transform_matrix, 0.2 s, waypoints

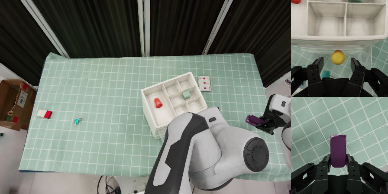R 429 -490 90, 6 12 -99, 89 -46 0, 29. L 368 -170 187, 37 17 -91, 42 -91 0, 56. Camera 202 -8 875, 39 3 -92, 5 -100 -2
right matrix: 0.455 0.888 0.064 0.429 0.880 -0.459 0.123 -0.490 0.139 0.001 -0.990 0.090; gripper: 0.029
left matrix: 0.832 0.415 0.369 0.368 0.378 -0.910 0.173 -0.170 0.407 -0.004 -0.913 0.187; gripper: 0.056

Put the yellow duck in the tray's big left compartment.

right matrix: 0.455 0.888 0.063 0.429 0.880 -0.460 0.122 -0.490 0.138 0.000 -0.990 0.089; gripper: 0.000
left matrix: 0.835 0.413 0.365 0.374 0.377 -0.911 0.169 -0.168 0.402 -0.003 -0.916 0.173
